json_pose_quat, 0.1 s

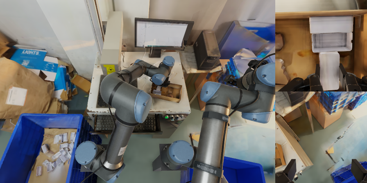R 269 -519 416, 39 -28 -88, -60 -80 -1, 88. L 518 -201 38, 1 6 -100, 25 97 6, 31. Camera -129 -2 1048, 51 -2 -86, -1 -100 2
{"right": {"position": [0.269, -0.519, 0.416], "rotation": [0.074, 0.918, -0.308, 0.238], "gripper": 0.088}, "left": {"position": [0.518, -0.201, 0.038], "rotation": [0.001, 0.127, 0.991, 0.032], "gripper": 0.031}}

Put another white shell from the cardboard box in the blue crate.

{"left": {"position": [0.517, -0.202, 0.057], "rotation": [0.004, 0.127, 0.991, 0.031], "gripper": 0.016}}
